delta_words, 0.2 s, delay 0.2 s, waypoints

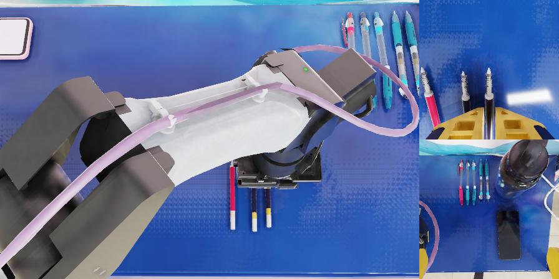R 277 402 259, 1 88 47, 100 -1 -1, 93. L 58 699 227, -5 100 4, 100 5 0, 4. Camera 714, -3 93 37, 100 3 0

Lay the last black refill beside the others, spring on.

R right 0 L right 13 up 4 near 2 tipnear 1 cw 1 tipright 3 close 4
